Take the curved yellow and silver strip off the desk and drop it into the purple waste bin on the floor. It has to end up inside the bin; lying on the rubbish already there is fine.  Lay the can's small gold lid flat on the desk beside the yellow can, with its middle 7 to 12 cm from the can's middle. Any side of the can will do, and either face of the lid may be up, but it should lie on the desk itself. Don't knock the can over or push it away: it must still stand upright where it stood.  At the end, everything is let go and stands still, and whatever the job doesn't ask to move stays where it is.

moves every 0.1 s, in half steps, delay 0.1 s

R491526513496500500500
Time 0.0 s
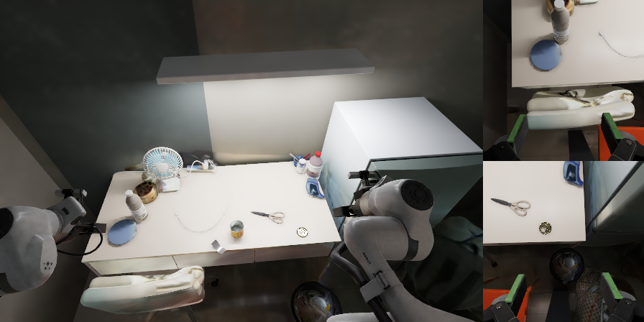C545 R590688374497589545600499507091e587640226 L373686360497588547600501504091e398641212

R482550527492498499500
R477564534490498499500
R470576546486498499484
R466580549484498499484
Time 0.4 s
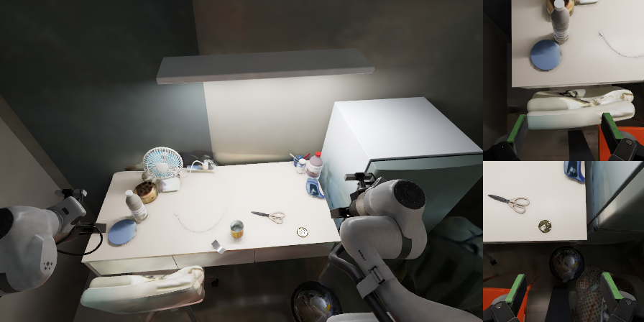C545 R589695377498591542600499508091e587636230 L373686360497588547600501504091e398641212

R461582553484498499484
R466560543488500501500
R466558543488500501500
R466558545488500501500
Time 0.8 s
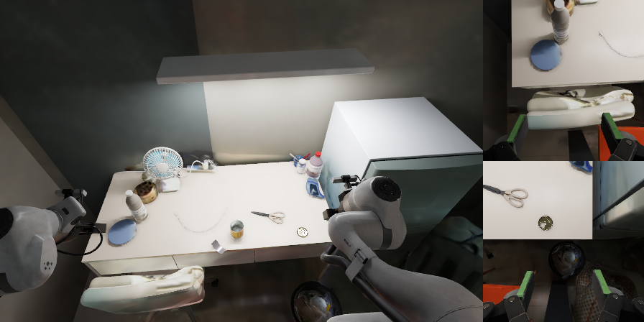C545 R586707382499594535599498510075e588627242 L373686360497588547600501504091e398641212

R461564551488500501500
R466548543490500503500
R464554547490500503500
R463558551488500503500
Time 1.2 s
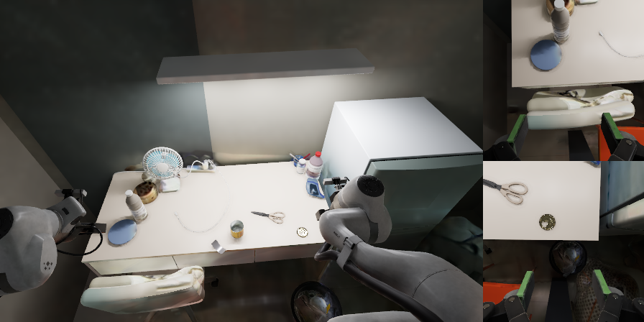C545 R583715386499595530599498511075e587621252 L373686360497588547600501504091e398641212

R461568555488500501500
R466552545490500501500
R466560547488500501500
R466564549488500501500
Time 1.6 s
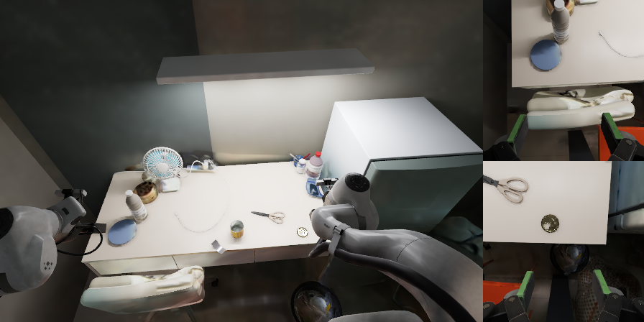C545 R579726391499597524599498513075e586616268 L373686360497588547600501504091e398641212

R461572553486502501500
R466556545490502501500
R466562543490502503500
R468568543488500503500
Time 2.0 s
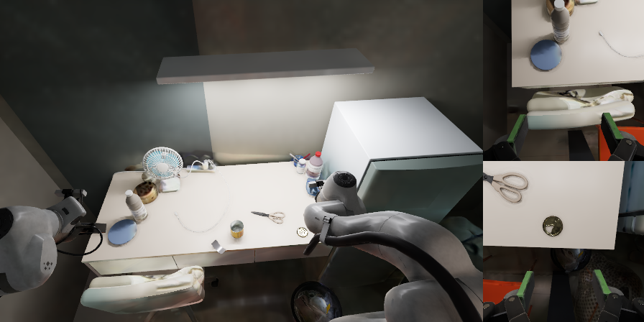C545 R576736396500598518599498514075e585614283 L373686360497588547600501504091e398641212

R468578543488500501500
R468588543486500501500
R468596543486500501500
R473586538488500501500
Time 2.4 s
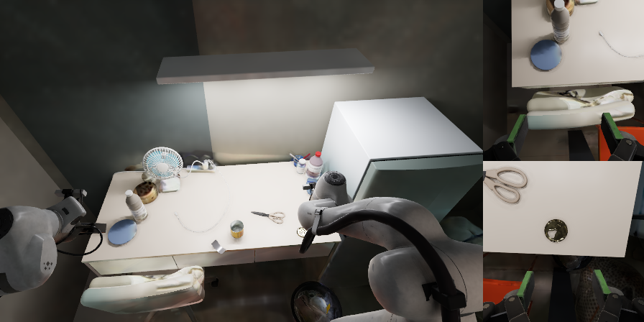C545 R574746399500599512599498515075e583614296 L373686360497588547600501504091e398641212

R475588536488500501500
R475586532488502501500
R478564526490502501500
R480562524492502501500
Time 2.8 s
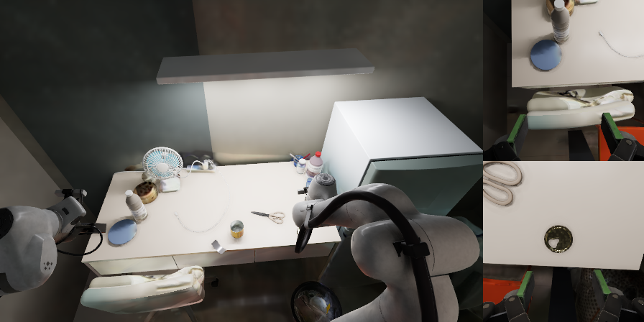C545 R572760402501600504599499516075e581618312 L373686360497588547600501504091e398641212

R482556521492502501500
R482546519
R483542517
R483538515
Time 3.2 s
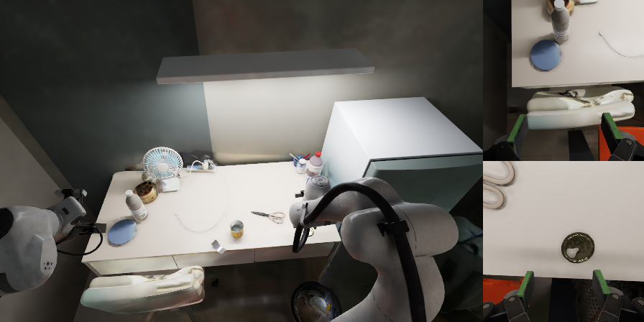C545 R571768404501600500599499517075e580621321 L373686360497588547600501504091e398641212

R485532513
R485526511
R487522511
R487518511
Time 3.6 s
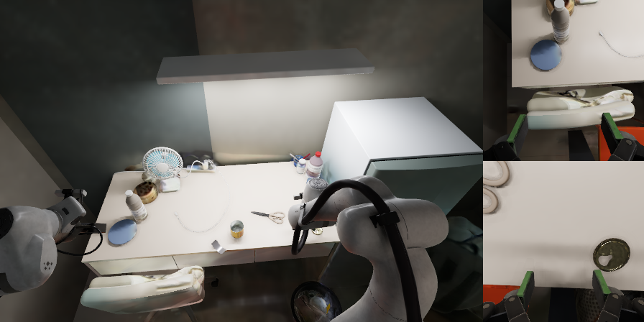C545 R571773404501600499599499517075e579623325 L373686360497588547600501504091e398641212

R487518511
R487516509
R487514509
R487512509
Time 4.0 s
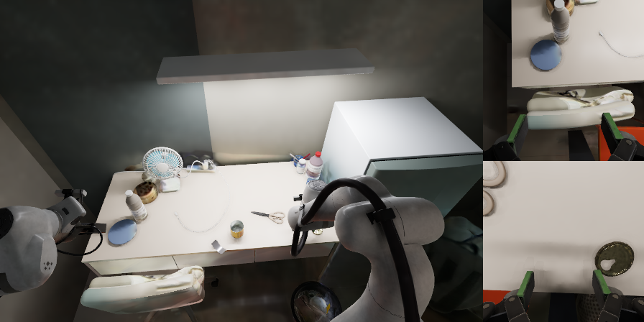C545 R571775404501600499599499517075e579624326 L373686360497588547600501504091e398641212

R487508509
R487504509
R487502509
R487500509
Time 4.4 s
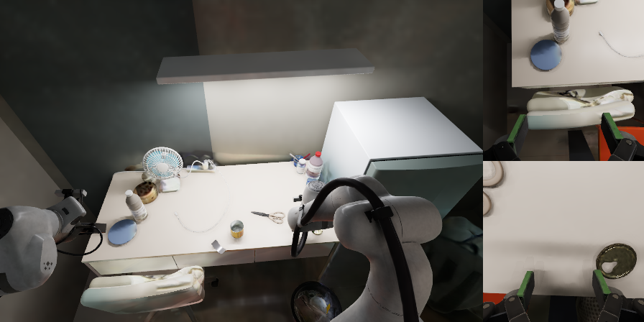C545 R571776404501600499599499517075e579625328 L373686360497588547600501504091e398641212

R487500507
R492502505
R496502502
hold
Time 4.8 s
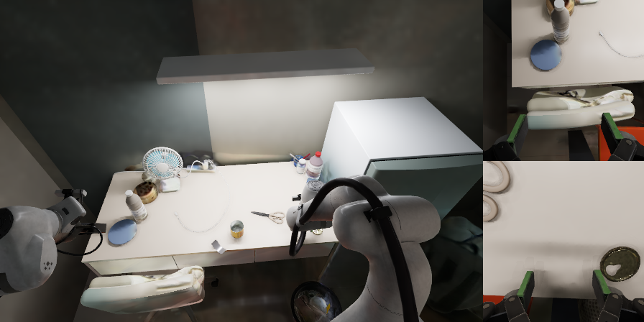C545 R569776405500600500599500516075e579625328 L373686360497588547600501504091e398641212

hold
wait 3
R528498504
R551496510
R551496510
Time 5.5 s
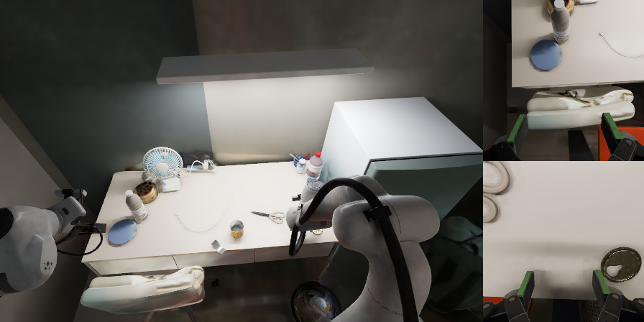C545 R570776405500600500599500515075e579625328 L373686360497588547600501504091e398641212

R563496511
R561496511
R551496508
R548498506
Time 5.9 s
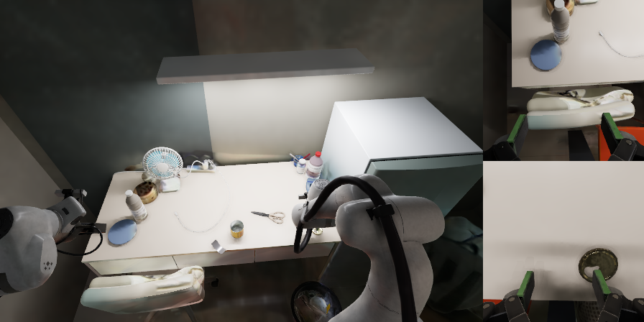C545 R577775407500600501599500514075e581625328 L373686360497588547600501504091e398641212

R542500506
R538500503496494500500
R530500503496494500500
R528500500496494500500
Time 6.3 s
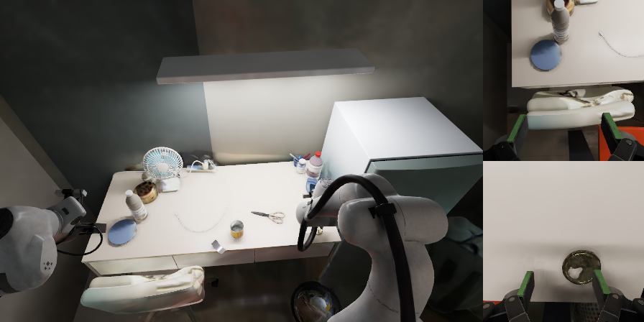C545 R583775409500600502599499514075e583626329 L373686360497588547600501504091e398641212

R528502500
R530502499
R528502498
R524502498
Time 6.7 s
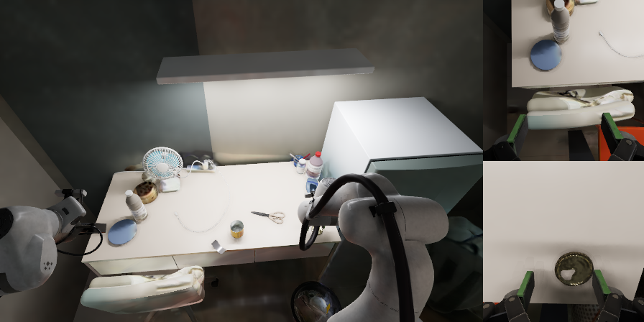C545 R585775409500600502599499514075e583626329 L373686360497588547600501504091e398641212

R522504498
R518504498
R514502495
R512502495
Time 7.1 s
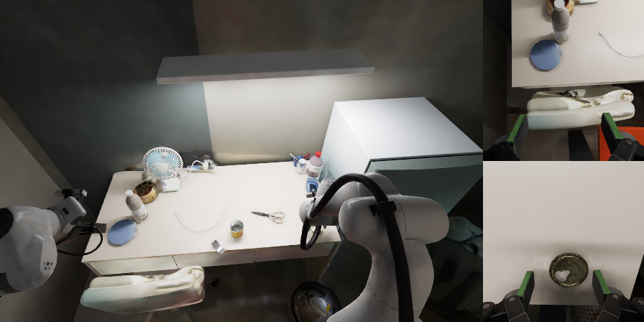C545 R586776410501600501599499514075e584626330 L373686360497588547600501504091e398641212

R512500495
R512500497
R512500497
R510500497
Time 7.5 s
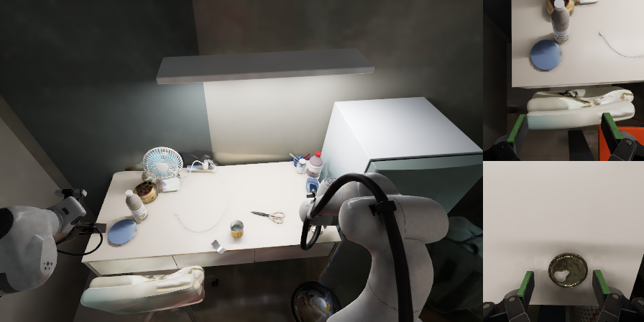C545 R587776409500600501599499515075e584626330 L373686360497588547600501504091e398641212

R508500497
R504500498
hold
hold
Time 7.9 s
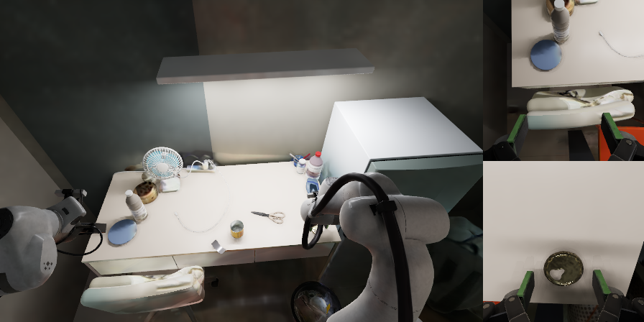C545 R588776409500600500599500516075e584626330 L373686360497588547600501504091e398641212

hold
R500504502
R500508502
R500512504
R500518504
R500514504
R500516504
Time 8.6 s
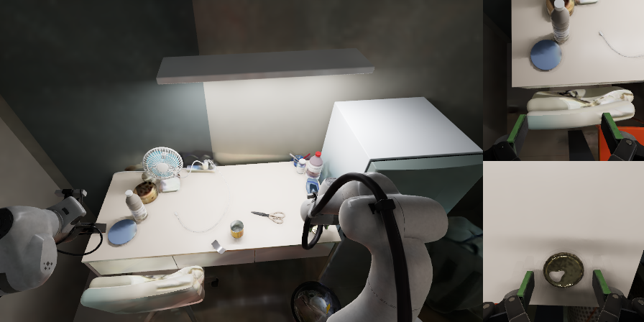C545 R588778409500600499599500516075e584627331 L373686360497588547600501504091e398641212

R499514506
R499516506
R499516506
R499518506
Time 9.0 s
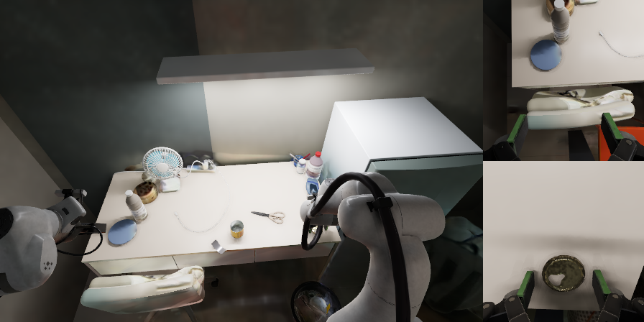C545 R588780409500600498599500516075e584628333 L373686360497588547600501504091e398641212

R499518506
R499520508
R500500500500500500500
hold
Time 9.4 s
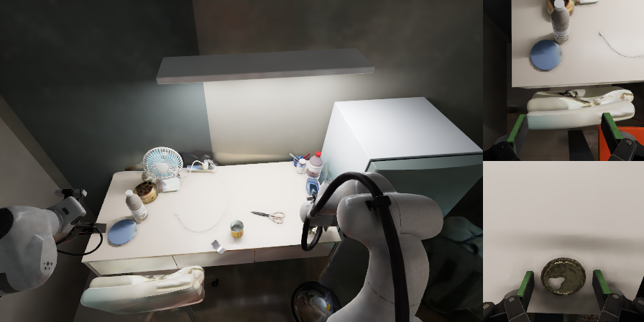C545 R588781409500600498599500516075e584629334 L373686360497588547600501504091e398641212

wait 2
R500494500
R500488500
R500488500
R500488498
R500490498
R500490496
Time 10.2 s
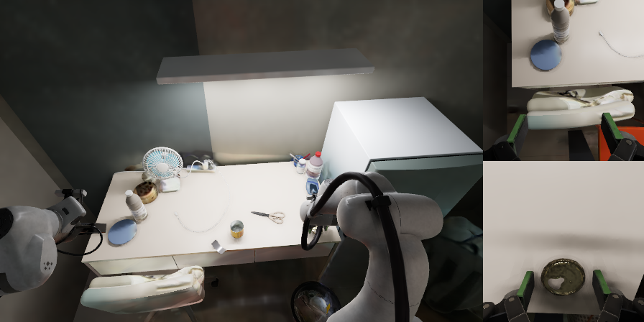C545 R588781409500600498599500516075e584629334 L373686360497588547600501504091e398641212

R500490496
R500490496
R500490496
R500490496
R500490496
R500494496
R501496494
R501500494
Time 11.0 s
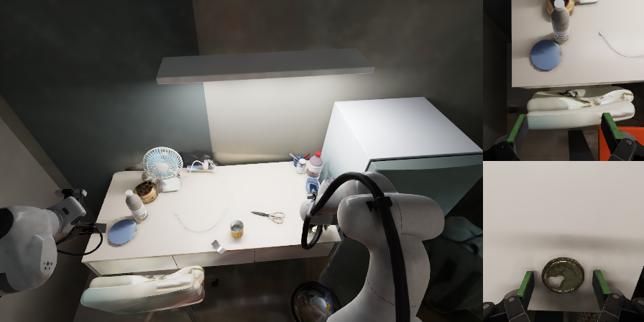C545 R588779409500600498599500516075e584628333 L373686360497588547600501504091e398641212

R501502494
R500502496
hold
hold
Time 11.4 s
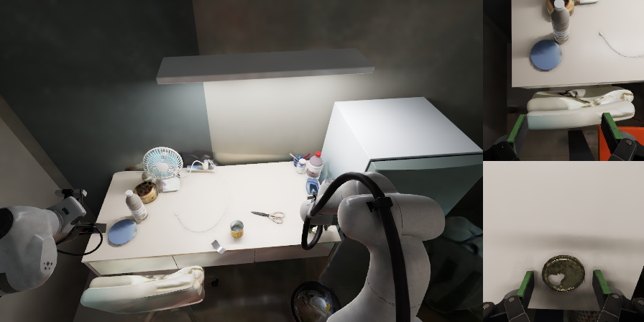C545 R588779409500600498599500516075e584628333 L373686360497588547600501504091e398641212

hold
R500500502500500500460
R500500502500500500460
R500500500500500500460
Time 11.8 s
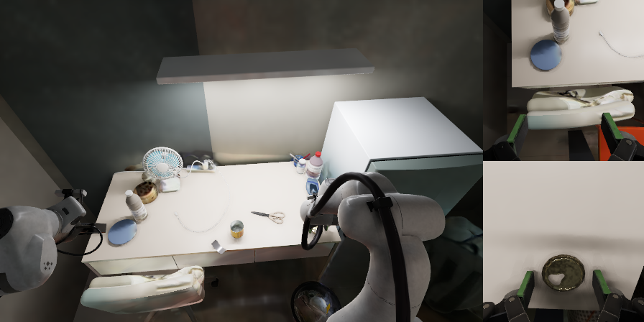C545 R588779408500600498599500516067e584628333 L373686360497588547600501504091e398641212

R500500500500500500476
R500502500500500500483
R500502500500500500483
R500502500500500500483
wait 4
R500494502
R500486502
R498464502
R494442499
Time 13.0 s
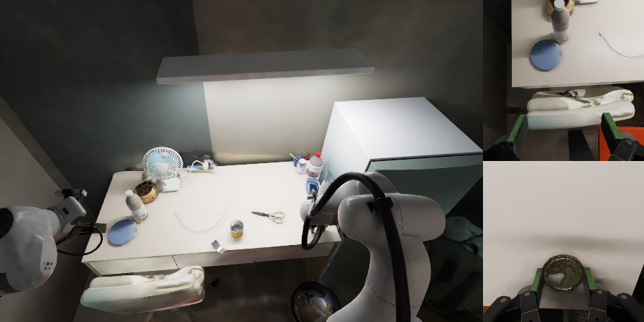C545 R588779409500600498599500516052e584627331 L373686360497588547600501504091e398641212

R482424496
R470414493
R473436492
R477460490
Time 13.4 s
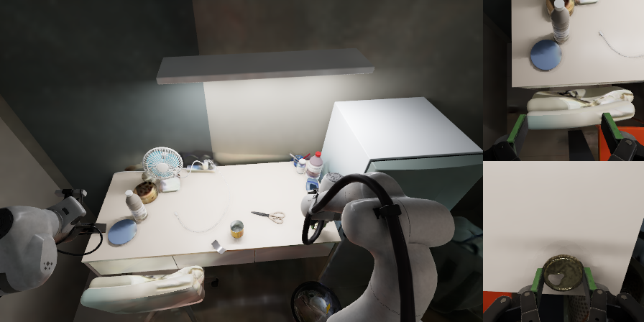C545 R587770410500600498599501517052e584624327 L373686360497588547600501504091e398641212

R485484489
R491498491
R493502493
R492500497
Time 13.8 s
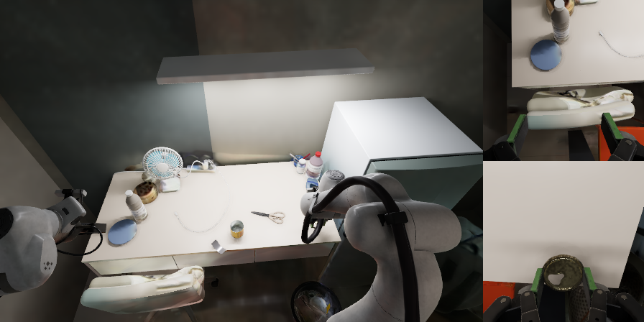C545 R586766408499600498599501517052e584622323 L373686360497588547600501504091e398641212

R492500499
R494498499
R496498502
hold
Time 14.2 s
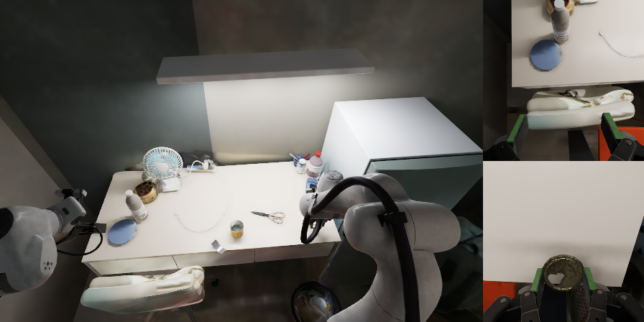C545 R584767408500600498599500516052e583622323 L373686360497588547600501504091e398641212

hold
R502498504
R502498504
R502498504
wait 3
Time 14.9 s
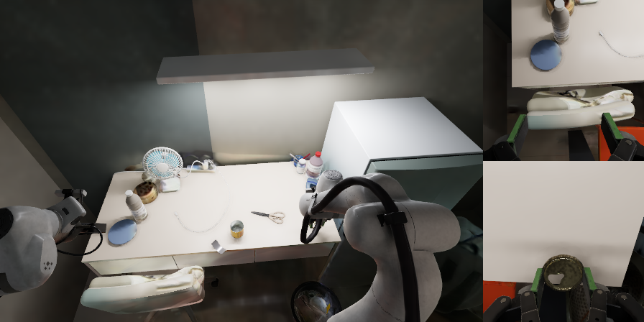C545 R584766408500600498599500516052e583622323 L373686360497588547600501504091e398641212

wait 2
R472502498500492500490
R442502493500484500490
R426502492502480500490
R411502490502478500490
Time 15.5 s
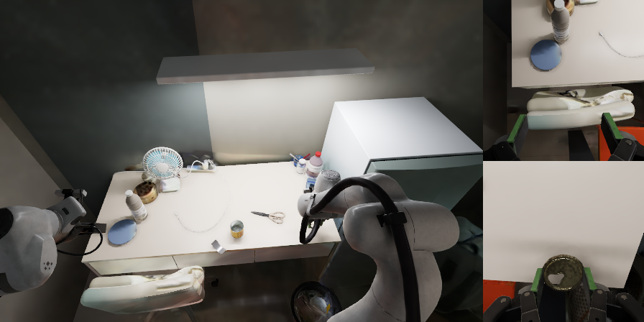C545 R579766408501600498598500522052e582622323 L373686360497588547600501504091e398641212

R407504488502476500490
R405504486502474500490
R429504488502482500490
R429504490502482500490
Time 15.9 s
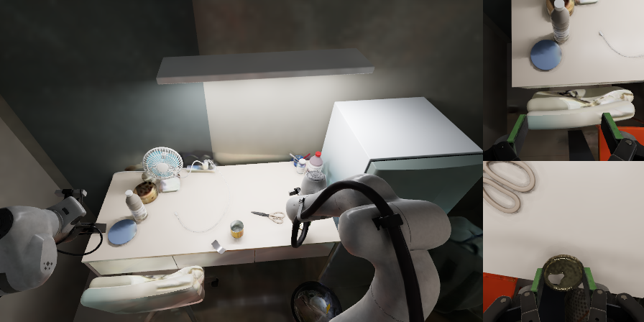C545 R565766407501600498594500533052e579622323 L373686360497588547600501504091e398641212

R427504490502480502490
R414506491502476502490
R430506494502480502490
R426506496502478500490
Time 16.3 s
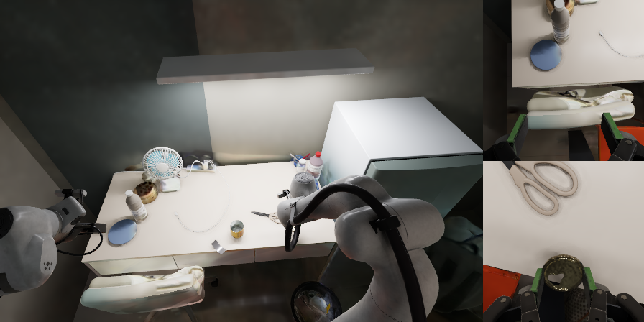C545 R556766405501600498591500541052e577622322 L373686360497588547600501504091e398641212

R422508497502476500490
R410510498502474502490
R426512500502480502490
R424514499500480502490
